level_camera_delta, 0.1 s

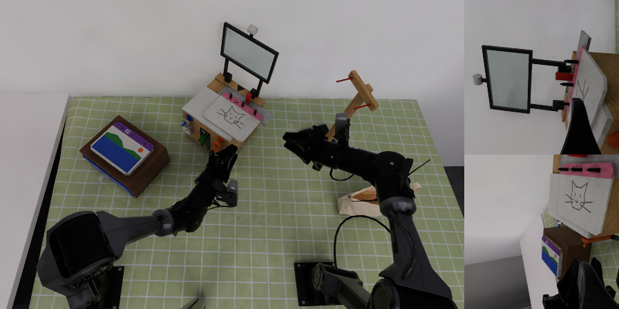R 186 580 328, -75 40 53, 34 92 -21, 23. L 50 662 328, 59 3 81, 10 99 -12, 32. Camera 851, 7 90 44, 100 -7 0

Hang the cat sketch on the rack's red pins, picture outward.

R490498503505496508501 L500517510512491510501
